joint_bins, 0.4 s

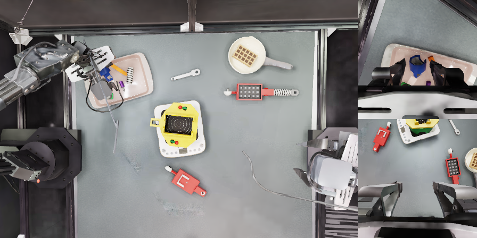R joints -9 -48 45 -1 62 1, 42 -254 236, 8 51 -86, 99 -17 -1, 53. L joints 58 10 31 4 47 113, 291 295 40, 1 3 -100, 49 -87 -2, 45. Camera 149 -1 773, -3 6 -100, 0 -100 -6

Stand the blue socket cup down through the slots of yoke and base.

128 128 128 128 128 128 252 128 133 130 128 121 127 213
